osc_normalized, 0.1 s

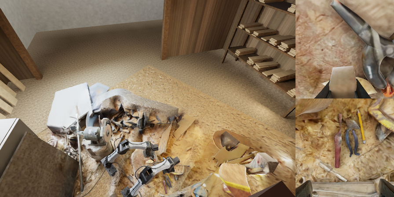R 409 -262 97, -1 1 -100, 88 -47 -1, 68. L 373 -10 59, -2 1 -100, 88 -47 -2, 20. Camera -72 -522 1662, 45 53 -72, 76 -65 0

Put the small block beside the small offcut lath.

[0.014, 0.104, 0.064, -0.006, -0.011, 0.028, -0.63, -0.024, 0.126, 0.058, -0.003, -0.006, -0.103, 0.69]
